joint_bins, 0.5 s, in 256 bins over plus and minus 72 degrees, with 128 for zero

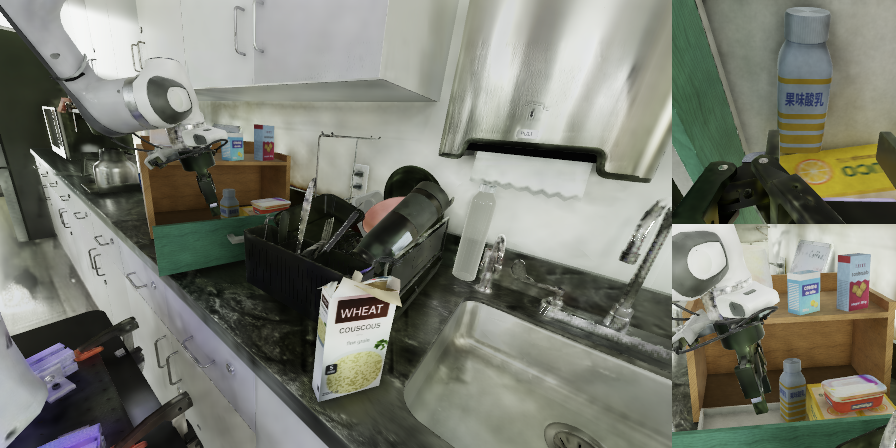R joints 0 -9 26 -149 -12 151 59, 439 193 128, 23 -7 -97, 40 92 3, 68. Camera 91 -488 352, 75 58 -32, 63 -77 9

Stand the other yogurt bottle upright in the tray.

128 128 128 128 128 128 128 196
